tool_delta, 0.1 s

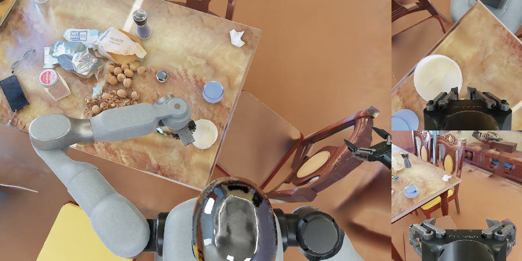R 521 1037 325, -31 58 76, 92 -1 39, 102. L -35 1246 380, 13 99 6, -88 15 -45, 20. Camera 1337, 0 95 31, 100 0 0

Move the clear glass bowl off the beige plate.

L462531485510497491507
